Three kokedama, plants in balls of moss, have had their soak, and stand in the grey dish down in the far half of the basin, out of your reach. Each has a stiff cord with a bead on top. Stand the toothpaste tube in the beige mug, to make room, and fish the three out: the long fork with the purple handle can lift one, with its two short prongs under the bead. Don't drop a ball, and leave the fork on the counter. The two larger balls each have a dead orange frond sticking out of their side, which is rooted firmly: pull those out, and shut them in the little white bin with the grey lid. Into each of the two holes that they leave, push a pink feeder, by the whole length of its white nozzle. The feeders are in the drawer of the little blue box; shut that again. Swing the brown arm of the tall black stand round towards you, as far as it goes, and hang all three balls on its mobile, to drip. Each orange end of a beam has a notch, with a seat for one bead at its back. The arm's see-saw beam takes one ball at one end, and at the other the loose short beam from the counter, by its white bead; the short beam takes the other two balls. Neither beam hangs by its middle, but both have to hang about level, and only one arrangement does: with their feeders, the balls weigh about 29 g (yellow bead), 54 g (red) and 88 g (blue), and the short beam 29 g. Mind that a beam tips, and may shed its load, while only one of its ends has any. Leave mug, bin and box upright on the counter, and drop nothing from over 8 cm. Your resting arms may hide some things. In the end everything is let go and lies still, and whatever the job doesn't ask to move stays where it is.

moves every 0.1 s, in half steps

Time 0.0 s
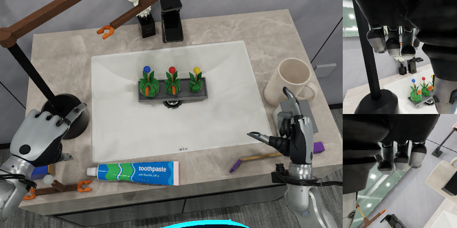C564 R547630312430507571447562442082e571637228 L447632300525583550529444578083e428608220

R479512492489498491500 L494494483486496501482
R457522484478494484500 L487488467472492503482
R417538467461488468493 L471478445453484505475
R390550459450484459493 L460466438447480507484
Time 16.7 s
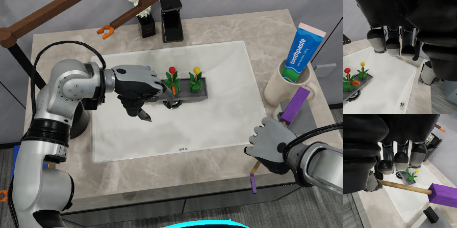C564 R541635290522596517583491445006e588590243 L489628311537588469581486558037e452608268

R439524464490420497497
R442540460490420497497
R449538467499418492497
R453538471505418494497
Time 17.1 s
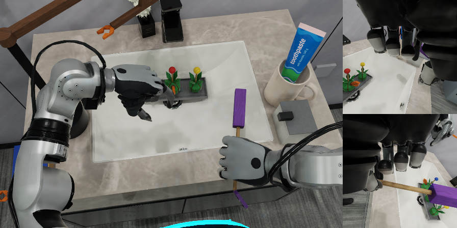C564 R529639285510596526599491493006e585600253 L489628311537588469581486558037e452608268

R452534475506418497497
R456534477508418497497
R460534480512418499497
R472530483512432499497
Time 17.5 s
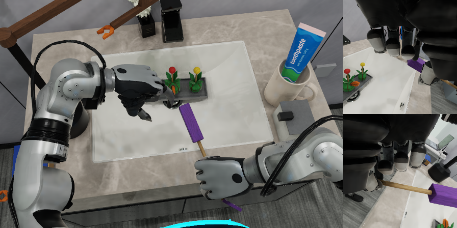C564 R519644280494594534591491541006e579609262 L489628311537588469581486557037e452608268

R481524490512444499497
R490508499508470499497
R496502504502488498497
R500496502
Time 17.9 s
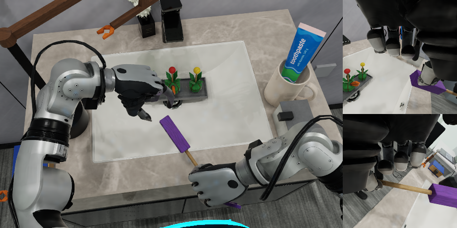C564 R518647280488592537582488556005e575613265 L489628311537588469581486557037e452608268

hold
R498496498
R498494498
R498496498
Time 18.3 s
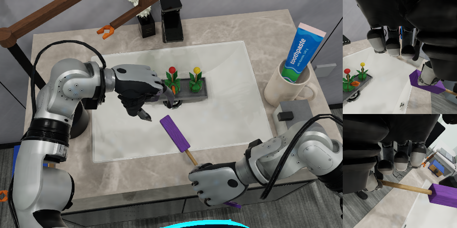C564 R518647280488592537582488556005e575613265 L489628311537588469581486558037e452608268

hold
hold
hold
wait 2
L511518489500498502500
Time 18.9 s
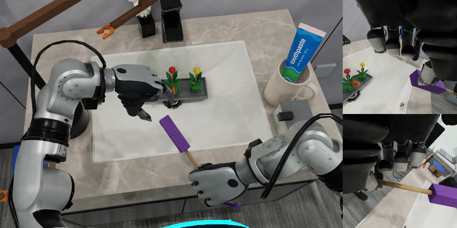C564 R518646280488592536582489557005e575613265 L489628311537587469581486558037e452609268

L522534480499498506500
L524544478499498508500
L520538486499500506500
L509528493
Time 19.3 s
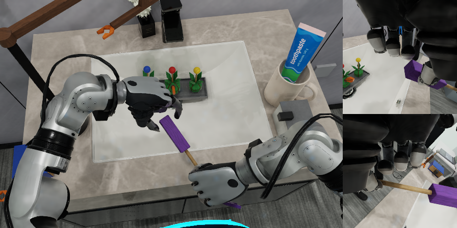C564 R518646280488592536582489557005e575613265 L493634308536588468581488558037e449612266

L502520496
L500512498
L498508500
L498506500
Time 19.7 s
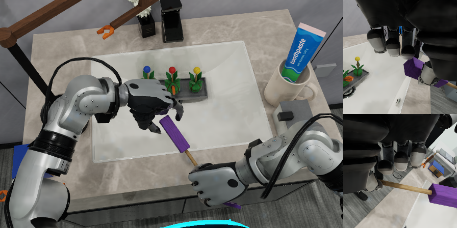C564 R518646280488592536582489557005e575613265 L494635308535588468581488558037e449613265

L498506500
L498508500500498502468
L498506502500498502468
L498502502500498500487
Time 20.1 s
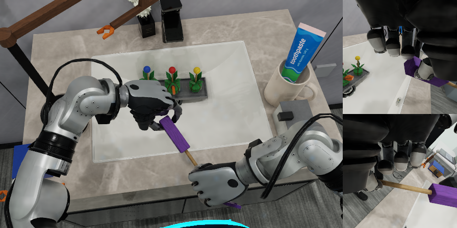C564 R518646280488592536582489557005e575613265 L494635308535588468581488558021e449613265

L498502502500500500490
L498500500500500500490
L498500500500500500490
hold
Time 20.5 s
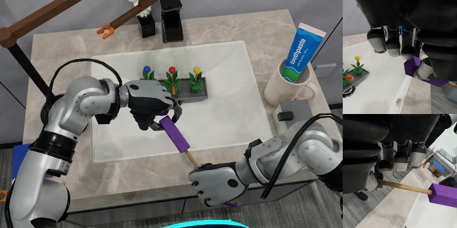C564 R518646280488592536582489557005e575613265 L494635308535588468581488558021e449613265

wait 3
R500500500502498500529
R500500500500498500529
R500500502502500500519
L504498500
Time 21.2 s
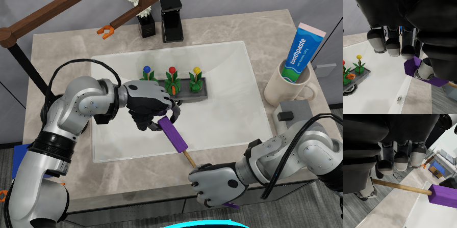C564 R518646280487592536581489557027e575613265 L493636308534588469581489558021e449613265

L504498500
L504498500
L504498500
R503480490
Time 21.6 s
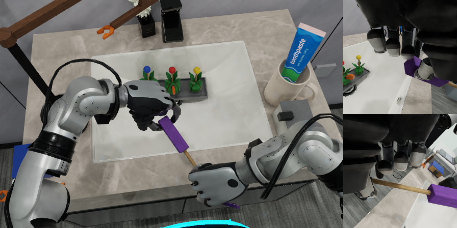C564 R518646280488592537582488556027e575612265 L493636308535588468581489558021e449613265

R504460480
R503442470
R499442468494498501500
R498462476494500501500 L498490504519488496490
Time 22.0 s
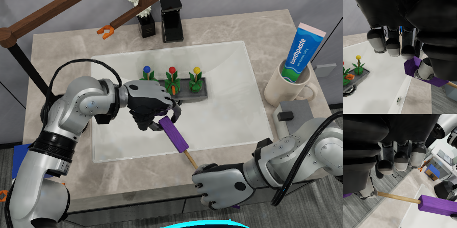C564 R519637277488592539582487556027e578605265 L493636308536588470580488559021e448614264

R498484484494500501500 L495482508537478490490
R499498492 L486478515557464490490
L488474523569456489490
L481478532575448492490
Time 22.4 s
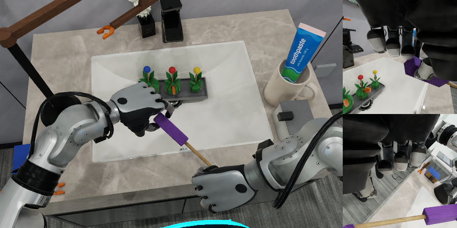C564 R518636276488592537582488556027e578603265 L491635309545589504565465567021e440619254

L476480540579444496490
L469492549578440502490
L460502554577438510490
L458520556577438518490
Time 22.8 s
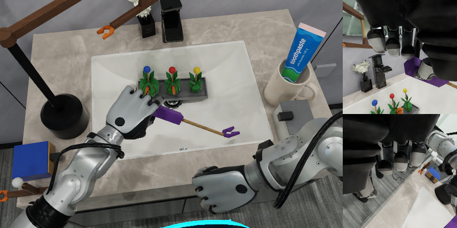C564 R519636275488592536582488557027e578603264 L486636315534577553542436565021e441629245

L456538556572438525490
L460558554569442533490
L460574552564446541490
L470572539550460541490
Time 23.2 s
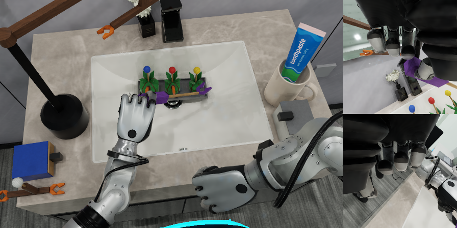C564 R519636275488592536582489556027e578603264 L480646325501553585532420550021e453640244

L477564526536472538490
L489534509519486526490
L498514500511496515490
L504498496505502509490
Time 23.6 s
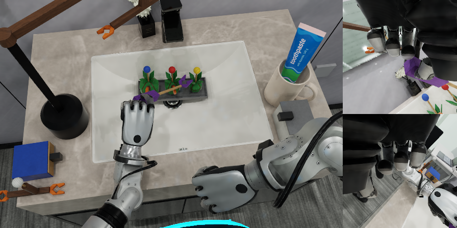C564 R519636276488592536582488556027e578603264 L477652327486544589536419545021e461642246

L511496495503504506490
L511496495503502506490
L511496495504502504490
L511498495
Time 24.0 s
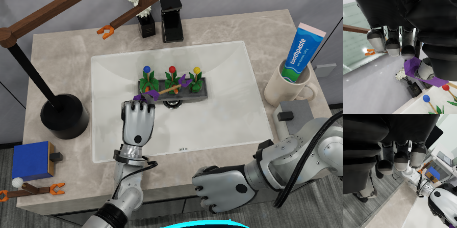C564 R519636276488592536582488556027e578603264 L477652327485542590538419544021e461642246

L508500497
L506500497
hold
hold
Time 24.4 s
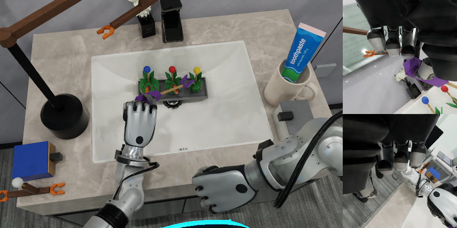C564 R519636276488592536582488556027e578603264 L478651327486541590539419544021e461642246

hold
hold
R515490512498516498500 L512498505502504502490
R530480523494532495500 L525492511504506504490
R552470544495558493500 L532492521504506504490
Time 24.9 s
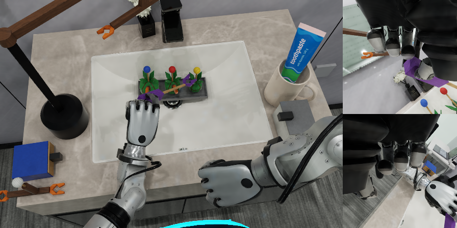C564 R523634279495593537588486546027e580599262 L481651328487540591540418542021e463642247

R561466554495572491500 L533496528
R567472567501584488500 L531502531
R563482571507586489500 L527504531
R561494573515586489505 L512490519
